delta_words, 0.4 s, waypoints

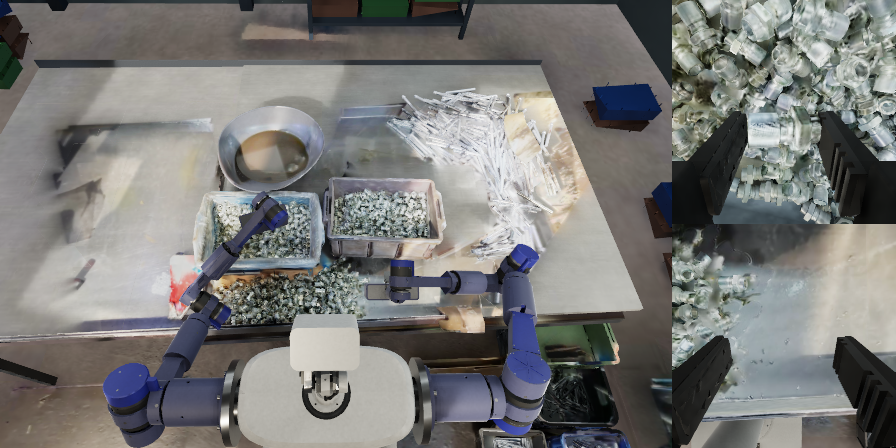R 171 1209 493, 0 90 43, 100 -1 1, 49. L -231 1217 712, -9 97 21, 94 1 34, 33. Camera 1334, 1 85 52, 100 -1 0

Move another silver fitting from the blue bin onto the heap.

R right 0 tipaway 0 open 1 L right 11 up 82 near 104 tipaway 15 cw 11 tipright 4 close 33
